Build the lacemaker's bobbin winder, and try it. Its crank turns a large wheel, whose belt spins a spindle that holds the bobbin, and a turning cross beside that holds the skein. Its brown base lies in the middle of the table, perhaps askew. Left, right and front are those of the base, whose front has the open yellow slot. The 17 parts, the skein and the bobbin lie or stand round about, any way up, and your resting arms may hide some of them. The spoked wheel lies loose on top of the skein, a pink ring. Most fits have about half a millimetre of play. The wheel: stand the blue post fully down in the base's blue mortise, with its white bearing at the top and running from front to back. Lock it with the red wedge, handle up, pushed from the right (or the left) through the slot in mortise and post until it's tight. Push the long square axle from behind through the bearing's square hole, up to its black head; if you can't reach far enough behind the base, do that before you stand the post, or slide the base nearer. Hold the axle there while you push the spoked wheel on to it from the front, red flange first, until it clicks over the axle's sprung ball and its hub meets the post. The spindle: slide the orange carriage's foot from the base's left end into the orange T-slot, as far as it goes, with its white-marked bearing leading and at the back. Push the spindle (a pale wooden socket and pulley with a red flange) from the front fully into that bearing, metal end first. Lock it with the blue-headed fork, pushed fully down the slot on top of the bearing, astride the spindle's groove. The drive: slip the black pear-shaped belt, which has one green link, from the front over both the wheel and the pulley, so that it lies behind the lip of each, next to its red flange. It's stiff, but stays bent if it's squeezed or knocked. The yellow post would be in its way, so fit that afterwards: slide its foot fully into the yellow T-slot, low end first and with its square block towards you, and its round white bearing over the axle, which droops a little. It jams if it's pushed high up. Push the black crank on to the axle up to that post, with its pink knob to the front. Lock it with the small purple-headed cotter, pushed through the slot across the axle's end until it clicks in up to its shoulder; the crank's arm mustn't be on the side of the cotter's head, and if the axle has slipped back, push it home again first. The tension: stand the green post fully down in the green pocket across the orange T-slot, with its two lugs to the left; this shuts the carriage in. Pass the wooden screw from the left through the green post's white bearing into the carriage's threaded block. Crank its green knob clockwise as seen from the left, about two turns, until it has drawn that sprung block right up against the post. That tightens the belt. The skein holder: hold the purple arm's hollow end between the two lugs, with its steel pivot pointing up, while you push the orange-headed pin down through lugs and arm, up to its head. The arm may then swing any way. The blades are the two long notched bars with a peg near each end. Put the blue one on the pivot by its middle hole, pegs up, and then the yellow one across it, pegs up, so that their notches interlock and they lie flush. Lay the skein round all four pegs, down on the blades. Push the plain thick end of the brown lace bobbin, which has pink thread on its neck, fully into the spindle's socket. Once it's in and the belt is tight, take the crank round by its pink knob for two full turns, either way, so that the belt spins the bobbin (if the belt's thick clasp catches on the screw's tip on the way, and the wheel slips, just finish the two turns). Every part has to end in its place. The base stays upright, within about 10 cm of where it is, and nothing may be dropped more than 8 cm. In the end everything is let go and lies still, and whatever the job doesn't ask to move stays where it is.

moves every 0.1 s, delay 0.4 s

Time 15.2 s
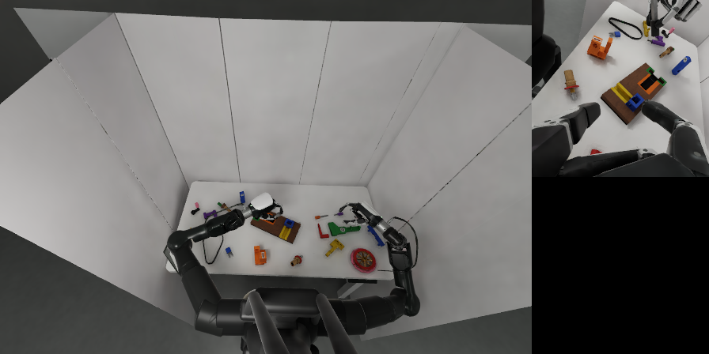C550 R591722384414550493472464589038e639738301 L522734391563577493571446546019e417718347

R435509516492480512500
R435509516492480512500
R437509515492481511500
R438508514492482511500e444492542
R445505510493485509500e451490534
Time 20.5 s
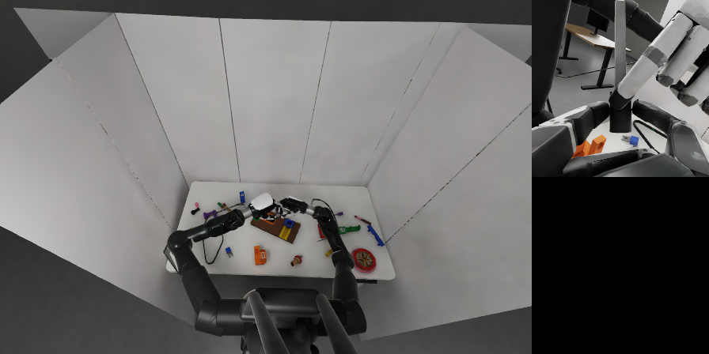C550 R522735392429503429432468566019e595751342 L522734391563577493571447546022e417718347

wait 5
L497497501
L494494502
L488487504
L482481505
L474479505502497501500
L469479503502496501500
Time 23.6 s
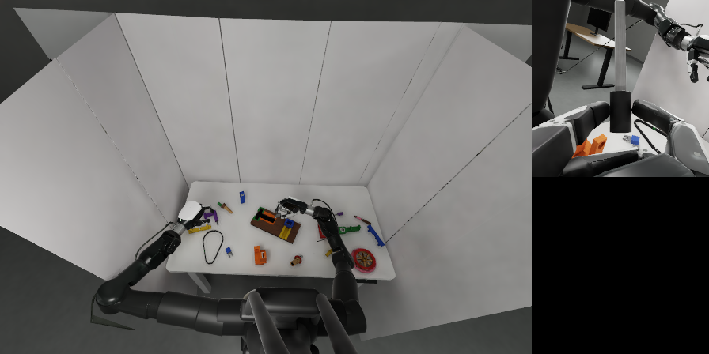C550 R522736392429503429432469566019e595751342 L439733388549582528538451578028e384697294

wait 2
L503503507499498498511
L506506513497497496511
L514514528494494491507
L520520541492491487505
L527526551491489484500
L532528554490489483500
L534528556490489482500
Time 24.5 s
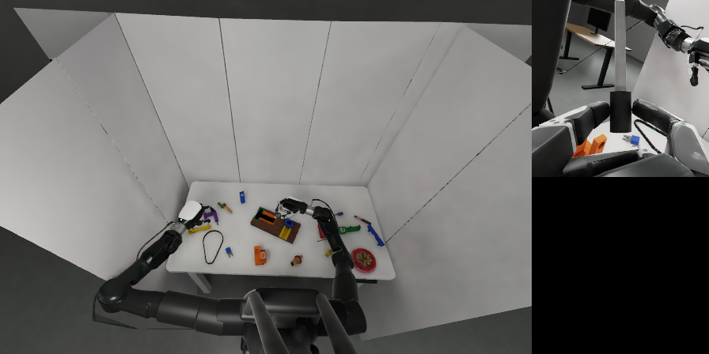C550 R522736392429503429432469566019e595751342 L439736391551582528533452582035e385700297

L535526557490489481500
L535526558490488481500
L534526559490488482500
L535526558490489482500
L535526557490488482500e554517551
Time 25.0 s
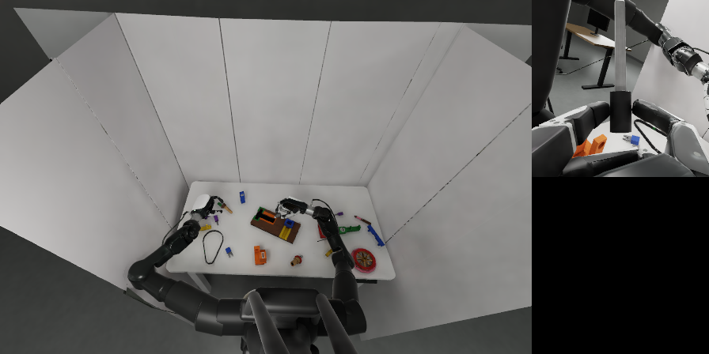C550 R522736392429503429432469566019e595751342 L448750414564572526501465594036e393717318

L534526550491490483500e554511546
L531523546493492487500
L524523532495495492500
L520525518497498495500
L515520508499499497500
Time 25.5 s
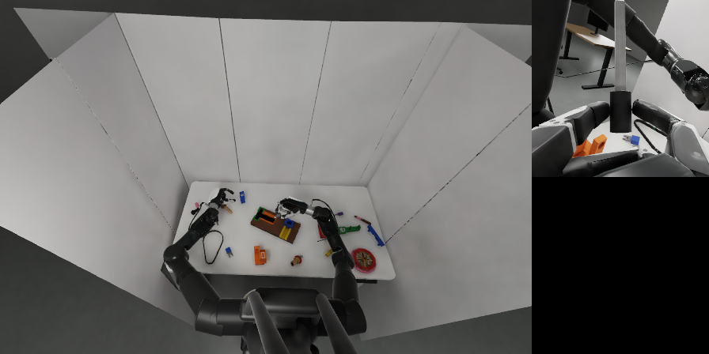C550 R522736392429503429432469566019e595751342 L459766440577556530471489595036e414731339

L509514503
L507507501
L504503500e502497503
L503501500e501496502
L502499500
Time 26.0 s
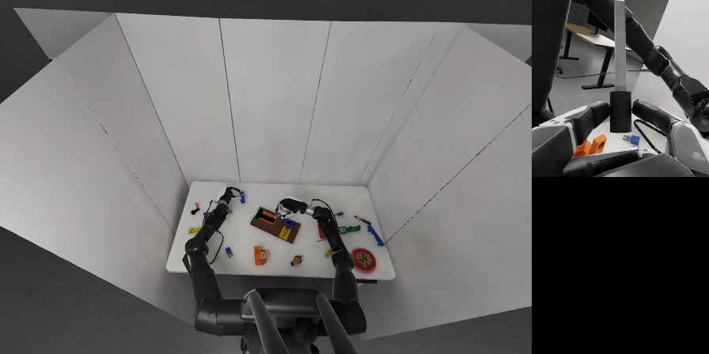C550 R522736392429503429432469566019e595751342 L467776451580550533463498593036e430736349

L502495502
L502495502
L501497502
L501498501
hold
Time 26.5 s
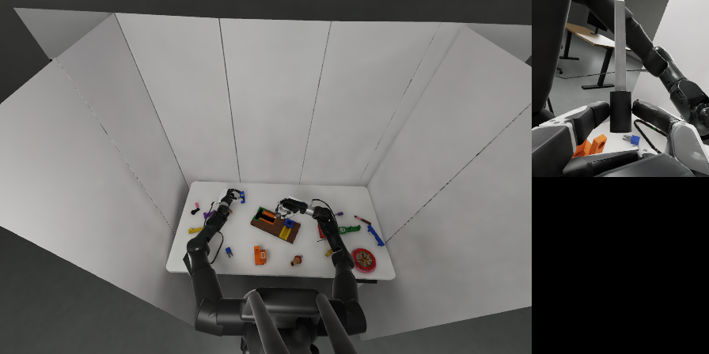C550 R522736392429503429432469566019e595751342 L468779450580550532464500593036e432736349

hold
hold
L501503500
L501506500
L500508500
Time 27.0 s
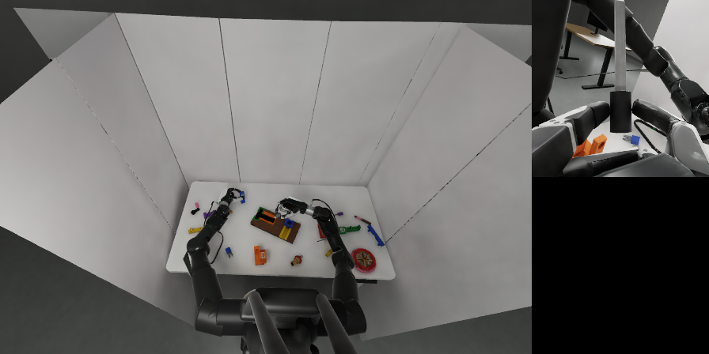C550 R522736392429503429432469566019e595751342 L468778451580550532464499593036e432736349

L502510500
L503511499
L502510499
L502510498
L502509498
L502508498e502498502
